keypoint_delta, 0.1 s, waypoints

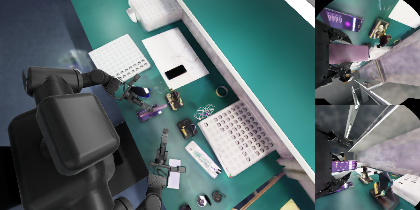R 49 737 103, 17 0 99, 0 100 0, 92. L -27 774 214, 82 34 -46, 14 -90 -41, 74. Camera 926, 1 95 30, 100 -1 0

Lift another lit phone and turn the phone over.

R501499501499496500500505499 L520502464500467512515453467
